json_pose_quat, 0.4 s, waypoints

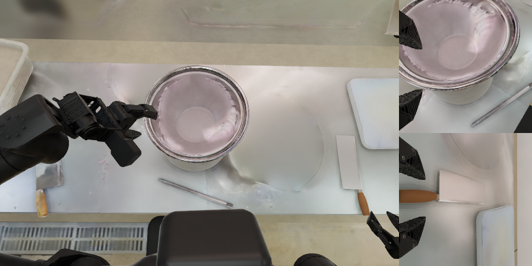R 158 -686 87, 82 -1 -57, -1 -100 1, 60. L 394 159 363, 26 -37 -89, -56 70 -45, 64. Camera 130 21 1055, 33 -2 -94, 1 -100 3
{"right": {"position": [0.158, -0.686, 0.087], "rotation": [0.005, 0.887, -0.002, 0.462], "gripper": 0.060}, "left": {"position": [0.394, 0.159, 0.363], "rotation": [0.062, -0.318, 0.919, -0.225], "gripper": 0.064}}

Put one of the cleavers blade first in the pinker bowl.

{"right": {"rotation": [0.005, 0.887, -0.001, 0.461]}, "left": {"position": [0.405, 0.188, 0.337], "rotation": [-0.033, -0.489, 0.805, -0.334], "gripper": 0.065}}
